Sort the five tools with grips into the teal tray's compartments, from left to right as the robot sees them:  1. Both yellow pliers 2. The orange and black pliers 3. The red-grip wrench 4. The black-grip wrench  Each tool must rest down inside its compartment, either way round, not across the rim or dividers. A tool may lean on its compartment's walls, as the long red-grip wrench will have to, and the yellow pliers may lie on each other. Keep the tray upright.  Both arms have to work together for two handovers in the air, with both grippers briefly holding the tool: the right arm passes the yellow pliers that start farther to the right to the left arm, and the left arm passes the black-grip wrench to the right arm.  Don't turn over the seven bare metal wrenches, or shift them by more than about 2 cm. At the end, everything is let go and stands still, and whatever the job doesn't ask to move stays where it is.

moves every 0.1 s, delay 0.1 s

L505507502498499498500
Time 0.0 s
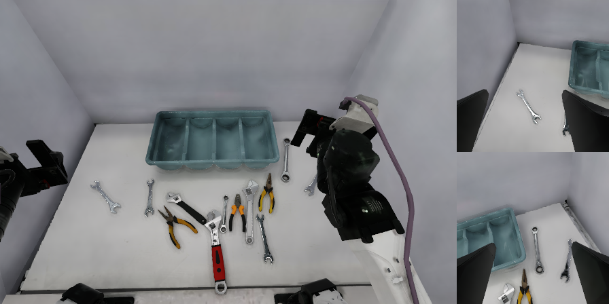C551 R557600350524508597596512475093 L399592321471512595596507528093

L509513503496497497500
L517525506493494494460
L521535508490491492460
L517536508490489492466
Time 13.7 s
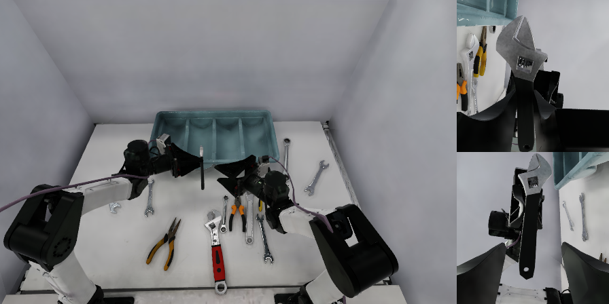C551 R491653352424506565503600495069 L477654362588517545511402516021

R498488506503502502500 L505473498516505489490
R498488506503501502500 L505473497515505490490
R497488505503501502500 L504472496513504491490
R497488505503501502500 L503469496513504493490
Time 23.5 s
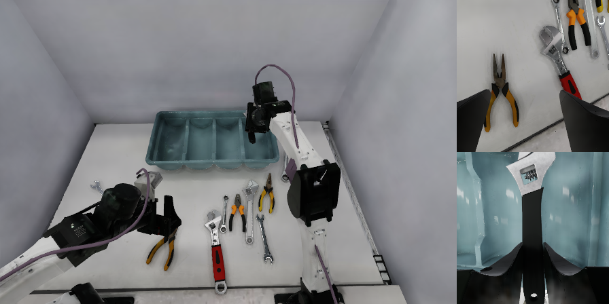C551 R521659406485574566598517503024 L456662314542570558591472468086

R522499511501500485490 L468547475494495530500
R519503505500500489490 L468548484494494525500
R516505502501500493490 L470549489493494521500
R513504504502500495490 L474551489492496519500
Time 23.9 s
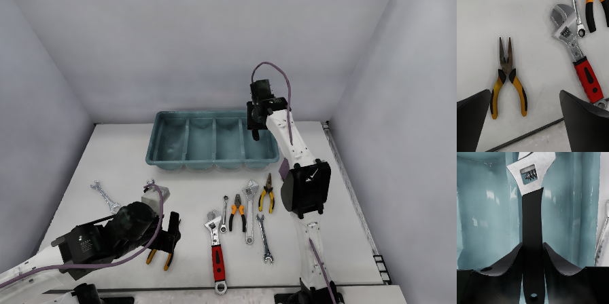C551 R524661410494575565600505504024 L454667308531574560594487468086

R512505505503500496490 L479546490492497517500
R511499506504500497490 L484541491493498515500
R511495509505500498490 L486539491494499514500
R511492509506501498490 L485539491494499513500
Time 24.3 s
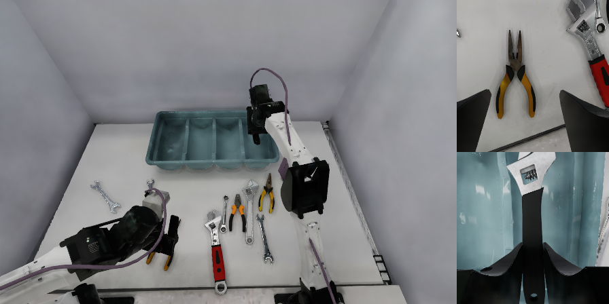C551 R525667409496578563600501504024 L452672308526576560595491471086

R511492510506501498490 L484539491493499513500
R511495508505501498490 L484538491493499513500
R510493506505501499490 L484535491493499513500
R510493506504501499490 L484533491493499513500
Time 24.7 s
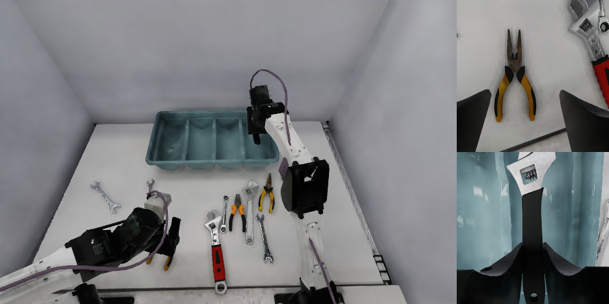C551 R526668410497577564600501504024 L452675308525576560595492470086

R510491505504501499490 L484531490493499513500
R509486506505501499490 L483531490493499514500
R509486506505500499490 L483531489493499514500
R508486506505500499490 L482531489492499514500
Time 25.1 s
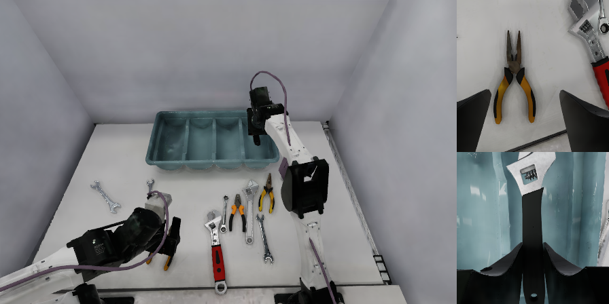C551 R526670410497577564600501504024 L452675308525575561595492471086

R508486505505500499490 L482530489492500513500
R508486505505501499490 L482530489492500513500
R508486505505501499490 L483530489492500513500
R508486505505501499490 L483530488492500513500
R508486505505501499490 L483530489492500513500
R508486505505501499490 L483530489492500513500
R508487505504501499490 L483530489492500513500
R508487505504500499490 L483530488492500513500
R507487504504500500490 L483530488492500513500
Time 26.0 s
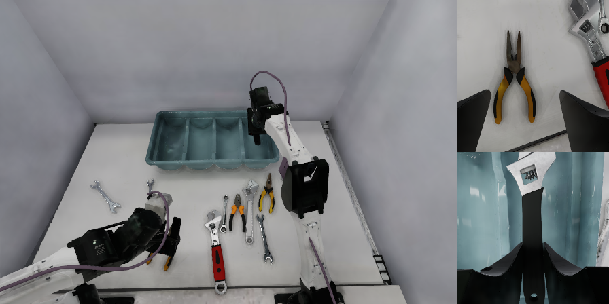C551 R526669411497577564600500504024 L452676308525576561595492471086

R507487504504500500490 L484527489493500512500
R506487504504500500490 L485522491494500511500
R505487503504500500490 L485521491494500511500
R505488503504500500490 L485521491494500511500
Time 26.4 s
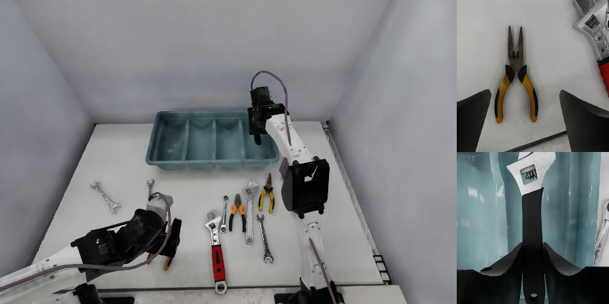C551 R527669411498576565600500504024 L452677308523577559595493471086

R504488503504500500490 L485521491494500510500
R505488502503500500490 L485521491494500510500
R505487502503500500490 L485521491494500510500
R505487502503500500490 L486521491494500510500
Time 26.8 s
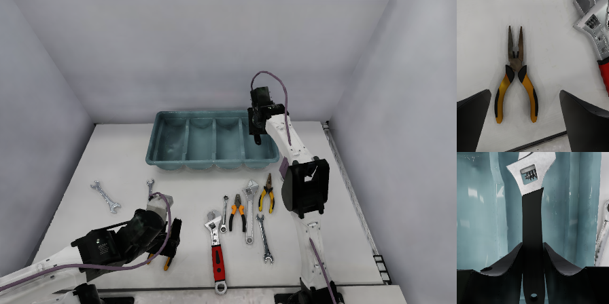C551 R527669411498576565600500504024 L452678308523577559595494471086

R505487502503500500490 L486521491494500510500
R505487502503500500490 L486519491495500510500
R505487502503500500490 L487515492496500509500
R504487502503500500490 L487515493496500508500
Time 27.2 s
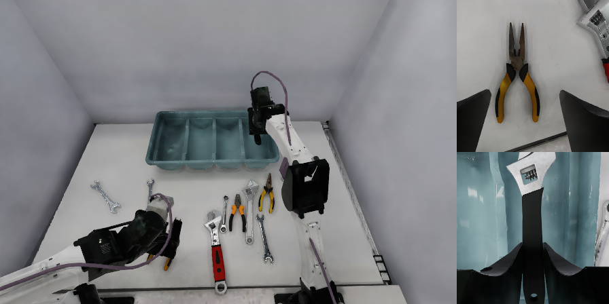C551 R527669411498576565600500504024 L451679307522578558596495471086

R503487502503500500490 L487515493496500508500
R500487501503500500490 L488515493496500508500
R499487501503500500490 L489514493496500508500
R499487501503500500490 L489513493496500508500
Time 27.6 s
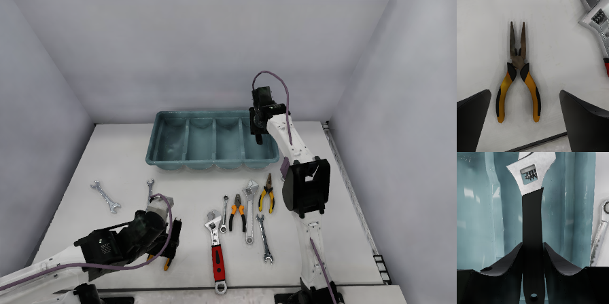C551 R529669412498576565600499504024 L451680307521578558596495471086

R499488501503500500490 L489513493496500508500
R499488501503500500490 L489513493496500508500
R499487501503500500490 L489513494496500508500
R499487501503500500490 L489513494496500508500
R499487501503500500490 L490511494497500507500
R499487501503500500490 L491509495498500505500
R499488501503500500490 L491508495498500505500
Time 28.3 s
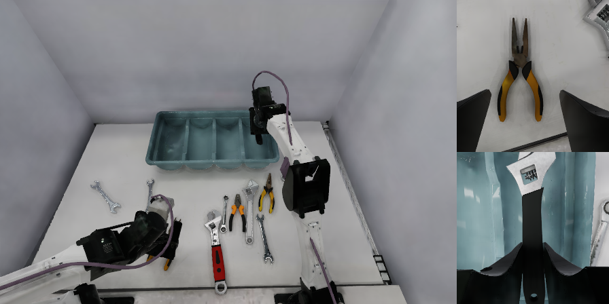C551 R529669412498576565600499504024 L450681307519580557596497471086

R499488501503500500490 L492508495498500505500
R499488501503500501490 L492507496498500505500
R499488501503500501490 L492507496498500505500
R498488501503500501490 L491514496497500505500
R498488501503500501490 L490521497497501505500
R497496500503500501490 L489533498496501506500
R496505499504500501490 L492539501496502506500
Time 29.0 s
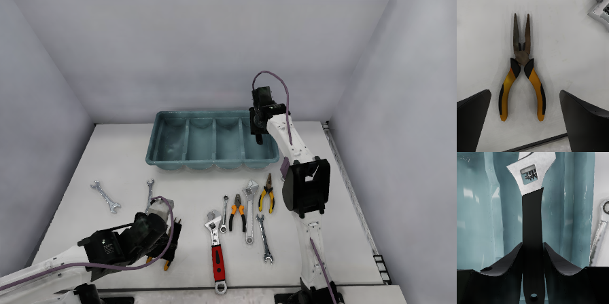C551 R529669412498576565600499503024 L449684306518581556596499471086

R494520498504500501490 L496534505496502504500
R494530497504500502490 L500525506498502502500
R493525501506501502490 L503515506
R491525504508501503490 L503513505
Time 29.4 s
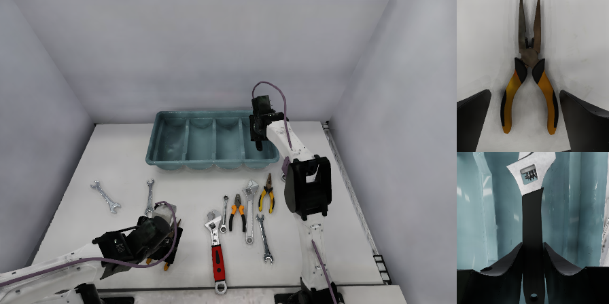C551 R529679409499577564600499503024 L447693307514583553596503471086

R489523506509501504490 L501515504
R489517507509500504490 L500517504
R489511507508501504490 L500518503
R490504507508501503490 L498518500
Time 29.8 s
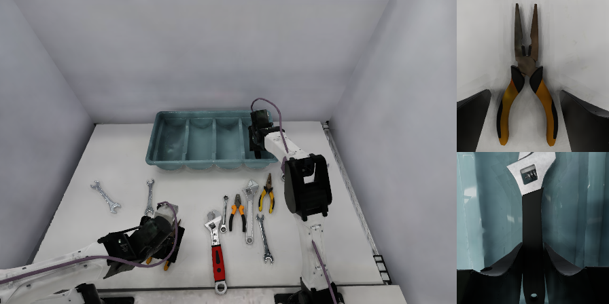C551 R529691409499576565600499503024 L448695308515582555595502470086

R491505506506501503490 L493521494497502502500
R492509502504501503490 L491516493496502503500
R492512500502501502490 L491512493494501505500
R493511499501501502514 L490512492493501505460
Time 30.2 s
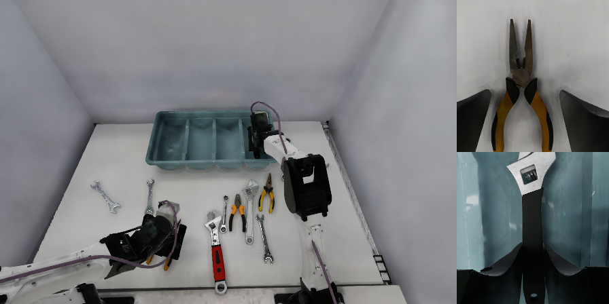C551 R529692411498572569600500503024 L450696311518579558595500470086

R493510498500501502513 L490512492493501505460
R493509497500500502513 L490512491493501505460
R494512494 L491512490493501505460
R494515491496500501500 L491512490493501505460
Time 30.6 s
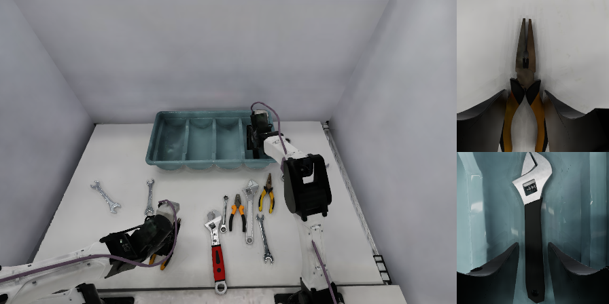C551 R528691413498569573600500503036 L450696311518580558595500470045

R495517489495500501500 L491512490493501505460
R495518488494500501500 L491512490493501505460
R495511486494500501500 L491504490493501505490
R495504483494500501500 L491495490493501505490
R495490479494500501500 L491477491494501505490
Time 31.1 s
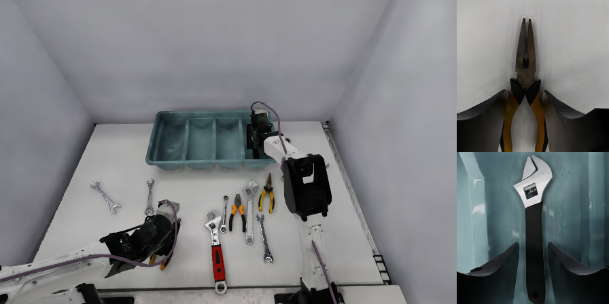C551 R528690414497568573600501503036 L450696311518580557595500470045

R495476474494500501500 L492460492495501504490
R496460469494500500500 L495443501498500501490
R496453466493500500500 L498434510
R497453460491501500500 L495439527502497499490
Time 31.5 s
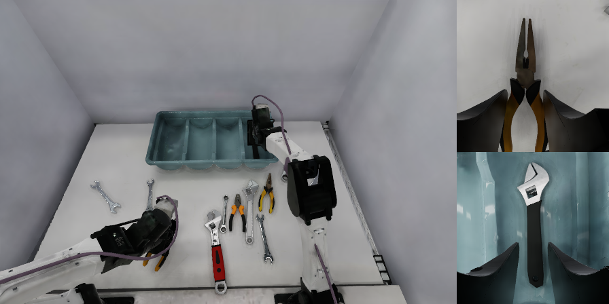C551 R528679411497567574600501503036 L449686309516583553595501469045

R498455456490501499500 L492446540501496499490
R500469455490501499500 L491459545501496499490
R501482456490501499500 L494469545501497499490
R502493459490501499500 L498475542502499499490
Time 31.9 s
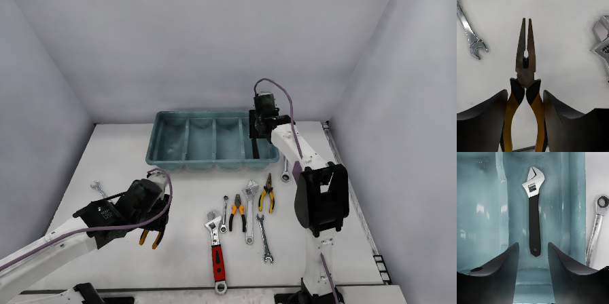C551 R528661403497566575600500503036 L446670322513582556597500477045

R501508465489501499500 L501481530
R501519467488501499540 L502479534503500497490
R500524468488501499540 L501478538504500496490
R500524467488500499540 L501475547505498496490
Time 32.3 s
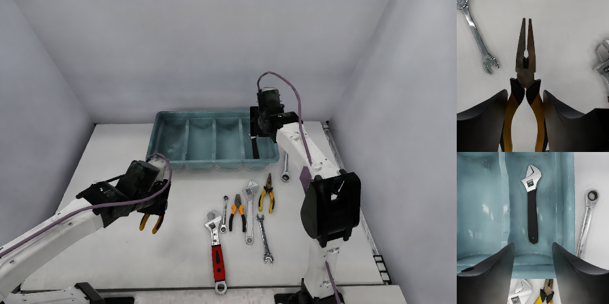C551 R529654397498566575600500503060 L445667331512583555598500480045

R499520472490500499519 L502478539505499496490
R498517478491500500515 L503479539506499496490
R497517483492501500505 L503479541506500496490
R497521484491501500500 L502477550506498495490
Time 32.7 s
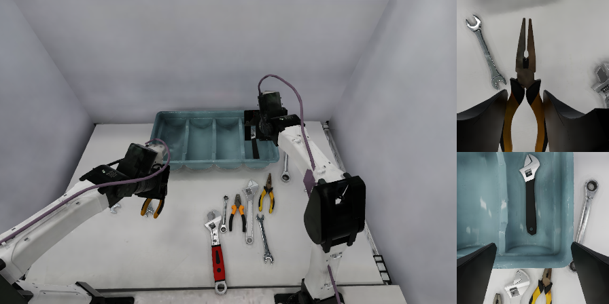C551 R530654394498568573600500503092 L444664341511582556599498484045

R497522484491501500500 L502479543506499496490
R497522484491500500500 L501479543506499496490
R497522484491500499500 L502479543507499496490
R497522484491500499500 L502477551507498495490
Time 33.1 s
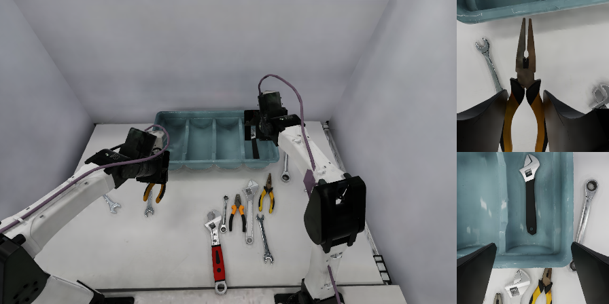C551 R530654394498568573600500503092 L443661353510581558599497487045

R497522485491500499500 L500480542507498496490
R497521485491500500500 L500482541506498496490
R497522485491500499500 L500481542506498496490
R497521485491500500500 L501478551507498495490
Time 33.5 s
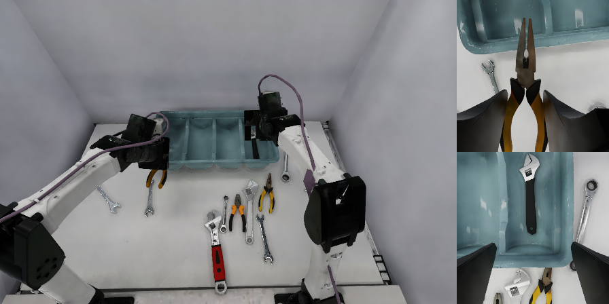C551 R530654393498568573600500503092 L442659365509580560599495491045

R497521485491500500500 L499481542506498496490
R497521485491500500500 L498483540505498496490
R497521485492500500500 L498484540505498497490
R497521485492500500500 L499482548506498496490
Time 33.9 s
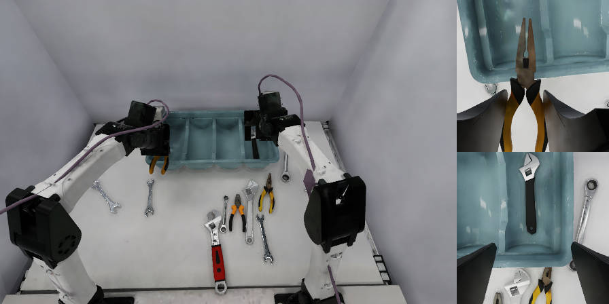C551 R530654393498568573600500503092 L442658377509578562600493495045

R497519486492500500500 L499484539506498496490
R497514489494500500500 L497486538505498496490
R497512490495500500500 L497486539504497496490
R497511491495500500500 L498483543505497496490
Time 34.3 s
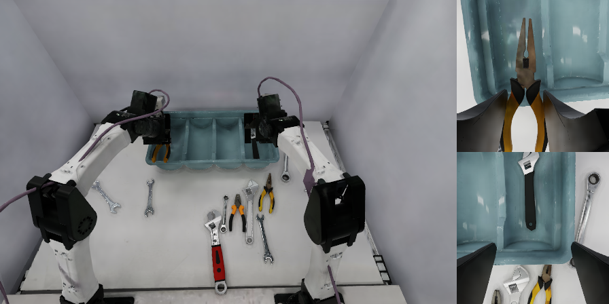C551 R530656392499570571600499503092 L441657389508577564600492497045

R497512491495500500500 L497486542505497496490
R497511491495500500500 L496490534504497496490
R497511491495500500500 L497490523503498496490
R497511491495500500500 L498495517503499497490
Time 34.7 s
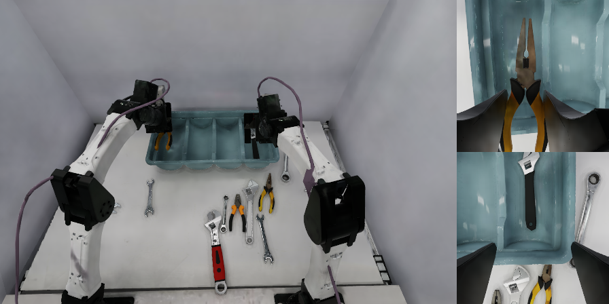C551 R530656392499570571600499503092 L440656402507575566600490500045

R497511491495500500500 L499498512502499497490
R497511491495500500500 L500499513503499497490
R497511492495500500500 L500498515504499497490
R499509494496501500500 L500496514505499497490
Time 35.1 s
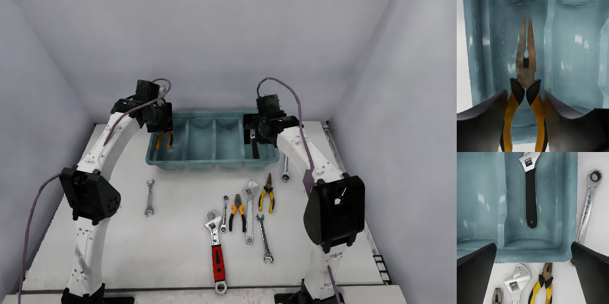C551 R530657391498571570600499503092 L440660404507576565600490501045

R500508496 L499493514506499496490
R501506498 L499490515507499496490
R501506499 L500491516507499496490
R501505499 L500493517507499496490
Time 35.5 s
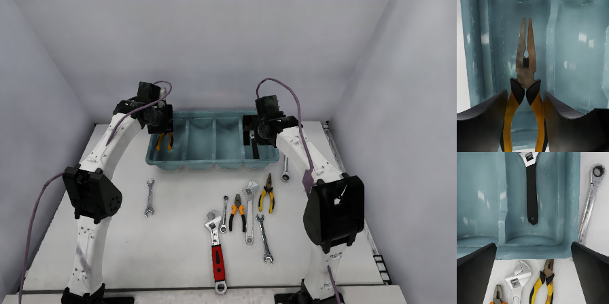C551 R529658390499573569600499503092 L440662405507577564600490501045

R501505499 L501493515506500496490
R501505499 L501492514506500496490
R501505499 L501488513506500497490
R501505500 L501485513507499497490
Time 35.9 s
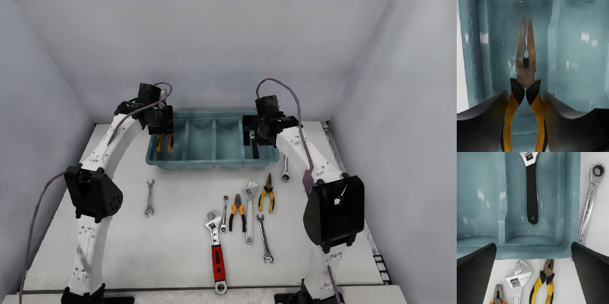C551 R529658390499573568600499503092 L439665406507577563600490501045

R500505500 L501484513507499497490
R501505500 L501484511507500497490
R501505500 L501484511507500497490
R501505500 L501484511507499497490
R501505500 L501484511507499497490
R501505500 L501484511507500497490
R500505500 L501484511507499497490
R500504500 L501484511507499497490
R500504500 L501484511507500497490
R500504500 L501484511507500497490
R500504500 L501484511507499497490
R501504500 L499489514507499498490
R500504500 L497495517507499498490
R500504500 L498506521507498500490
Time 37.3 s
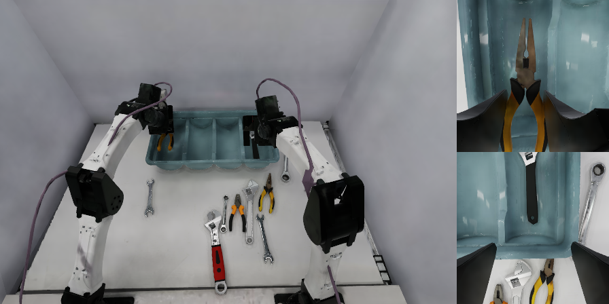C551 R529658389499573568600500502092 L440665407507577564599490501045

R500503500 L499516525507498502490
R500503500 L500528520506497505490
R500503500 L499536514506497507490
R500503500 L500538509506497508490
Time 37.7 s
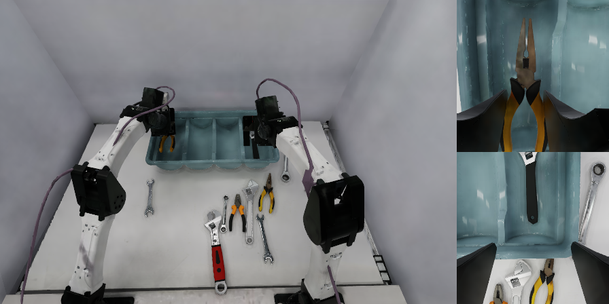C551 R529658389499573568600499502092 L439673409504577563600492503045

R500503500 L501528510509498508490
R500503501 L506503517514499505490
R500502501 L507490522516500503490
R500502501 L505484521514499501490
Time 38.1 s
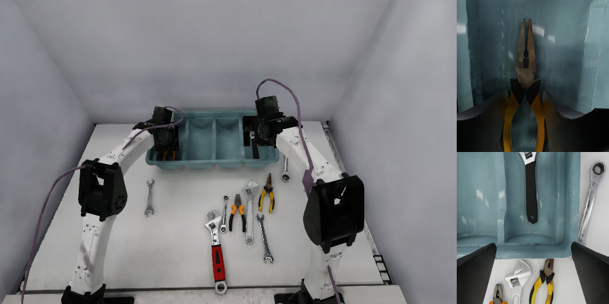C551 R529659389499573568600499502092 L438692406496581559600501505045

R500502501 L501486518512499501490
R500502501 L501489515511499501490
R500502501 L501494513509500500490
R500502501 L500492511508500500514
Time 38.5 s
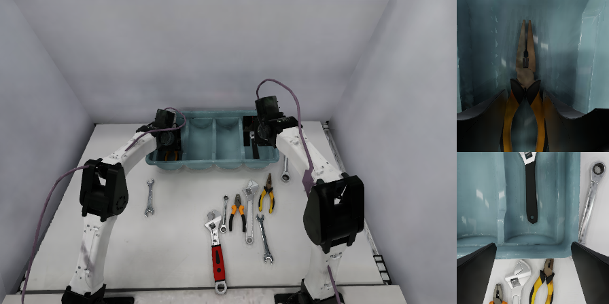C551 R529659389499573568600499502092 L439693409496577563600501505045

L499489510507500501513
L499488509506500500513
L498493505504500501500
L498494503503500501500
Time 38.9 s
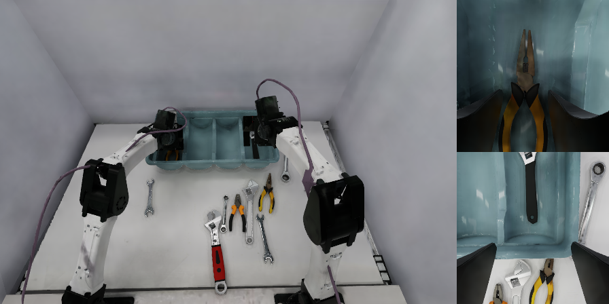C551 R529659389499573568600499502092 L440693410496575566600501505057

L498494503503500501500
L498494502
L498486501
L498477499
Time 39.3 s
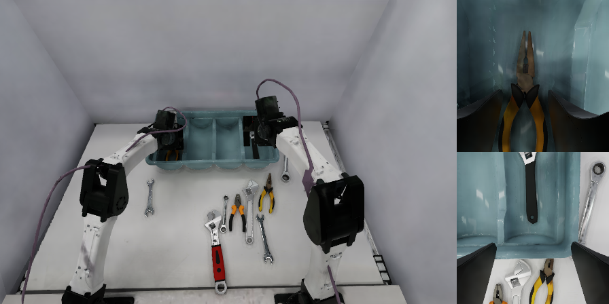C551 R529659389499573568600499502092 L440692411496574567600501505057

L498460496
L498443493
L499426490
L499429495505500500500
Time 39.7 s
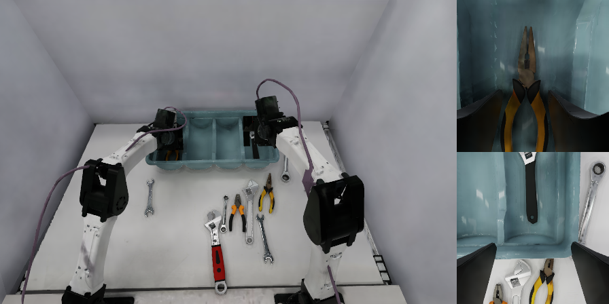C551 R529659389499573568600499502092 L439691409495576564600502505057

L499422494506500500500
L505429485505500500489
L513432476503500500489
L522441467503500500492
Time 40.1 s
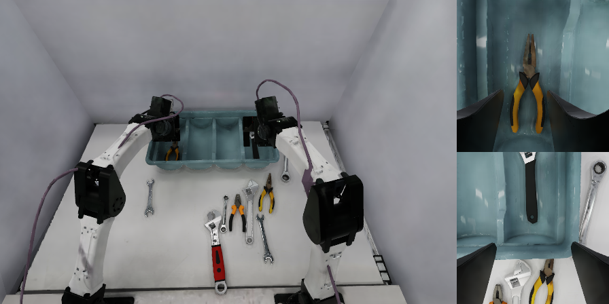C551 R529659389499574568600499502092 L439676408495575566600502505051

L530445464504501499500
L533452462504500499500
L522465470503499499500
L519474471
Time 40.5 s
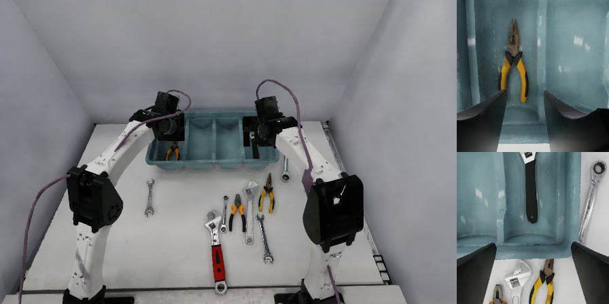C551 R529659389499574568600499502092 L449664398497575566600502502047

L519481470502498500500
L523481465
L518477473503498499500
L523473472504499498500
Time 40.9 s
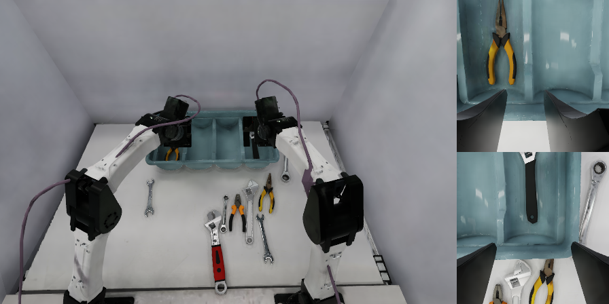C551 R529659389499574568600499502092 L456664390497576565600504501047

L523475471504498498500
L524480466503498499500
L517481473503497499500
L521483471503498498500
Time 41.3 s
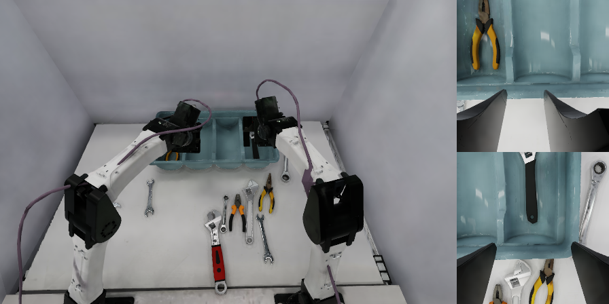C551 R529659389499574568600499502092 L465662382498576565600503500047

L521484470503498498500
L524485466503498499500
L517483474504497499500
L521484472504498498500
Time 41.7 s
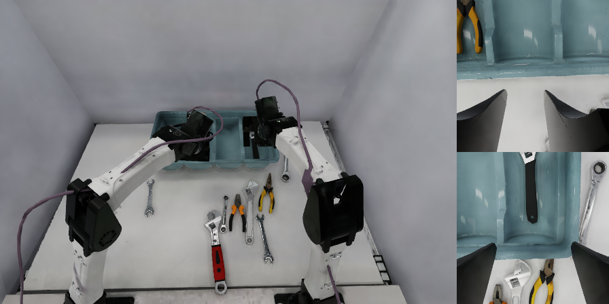C551 R529659389499574568600499502092 L473662373499576565600503498047

L520486471503497498500
L523488468503497499500
L516486475503497499500
L519489473503498499500
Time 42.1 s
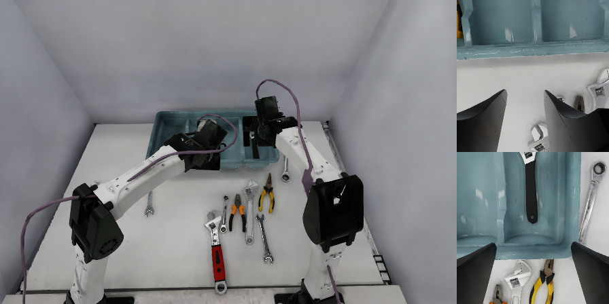C551 R529659389499574568600499502092 L482662365500576565600503497047

L519492473503497499500
L522494470503497499500
L515494477502497499500
L519499475502498500500
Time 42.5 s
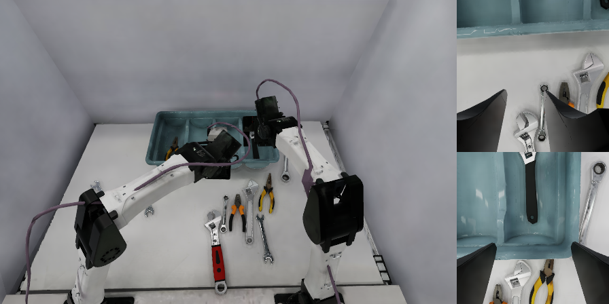C551 R529659389499574568600499502092 L490663357502576565600502496047

L520504476501497500500
L524508474502497500500
L518509480501497501500
L522515481
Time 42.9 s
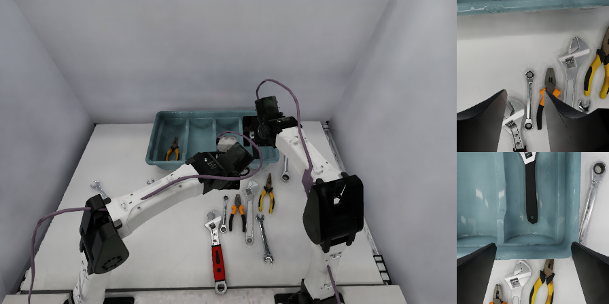C551 R529659389499574568600499502092 L498664348503576565600501495047

L522519484501497501500
L524521485502497500500
L516515491502497500500
L513515496503498500500
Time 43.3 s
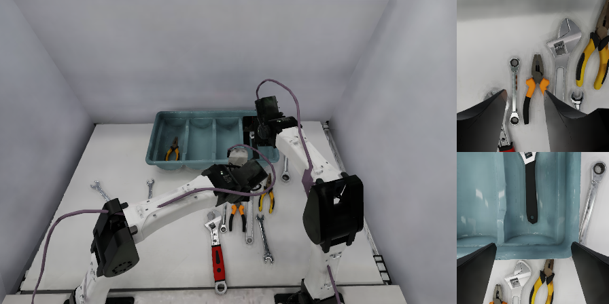C551 R529659389499574568600499502092 L505671342502577564600502494047

L510514503504497499500
L508517506504497499500
L507521507503497500500
L504518505503498500500
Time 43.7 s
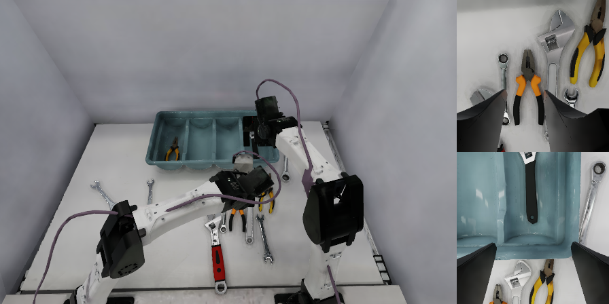C551 R529659389499574568600499502092 L508675341503577564600501494047

L502515506503498500500
L501512506503498500500
L501510507503498500500
L501511507503498500500
